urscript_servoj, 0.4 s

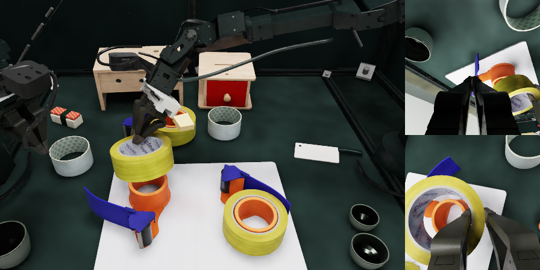R joints -11 28 -11 40 50 -41, -11 119 109, -41 54 -74, 91 31 -27, 17. L joints -11 -47 53 -11 59 23, -79 267 144, -24 -37 -90, 84 -54 0, 0. Camera -502 23 510, 77 -5 -63, -5 -100 2
servoj([-0.1882, 0.4948, -0.1941, 0.6973, 0.8768, -0.7199]) # right
rq_move(179) # right
servoj([-0.1942, -0.8201, 0.9327, -0.1929, 1.0345, 0.4075]) # left
rq_move(255) # left

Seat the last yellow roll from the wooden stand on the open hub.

servoj([-0.1887, 0.5081, -0.1941, 0.7253, 0.8616, -0.7482]) # right
rq_move(255) # right
